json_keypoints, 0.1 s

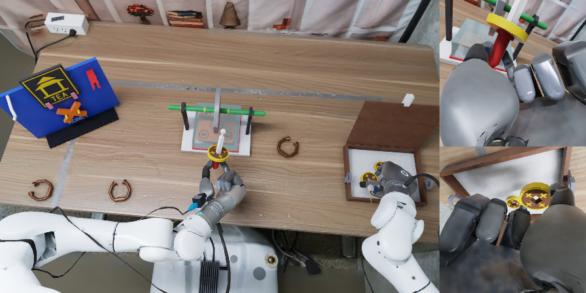R 426 -445 79, 3 8 -100, -56 82 5, 45, tips -65 -137 233, -64 -196 232, -28 -136 138, -7 -141 132, 7 -153 121. L 447 12 123, 97 25 7, 26 -93 -28, 15, tips -61 155 218, -62 180 219, -32 148 126, -15 158 120, 5 161 111. Camera 110 -17 1036, 39 2 -92, 5 -100 0
{"right": {"points": [423.0, -454.1, 198.3, 444.9, -471.5, 77.1, 407.9, -417.6, 80.4], "thumb": [-65.0, -136.6, 232.5], "index": [-63.7, -196.1, 232.4], "middle": [-28.2, -136.3, 137.8], "ring": [-6.8, -140.8, 132.4], "little": [6.8, -152.6, 120.7]}, "left": {"points": [331.3, -17.3, 114.9, 451.8, -3.9, 118.5, 442.9, 28.2, 128.2], "thumb": [-60.7, 154.8, 217.8], "index": [-61.7, 180.4, 218.6], "middle": [-31.8, 148.4, 125.7], "ring": [-15.4, 157.5, 120.1], "little": [4.8, 161.5, 111.0]}}

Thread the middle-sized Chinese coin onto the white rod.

{"right": {"points": [438.8, -403.4, 225.5, 444.9, -395.6, 105.5, 431.1, -381.3, 107.4]}, "left": {"points": [331.3, -17.3, 115.1, 449.9, 2.9, 120.6, 444.8, 21.4, 126.2], "thumb": [-60.7, 154.7, 217.9], "index": [-61.7, 180.5, 218.7]}}
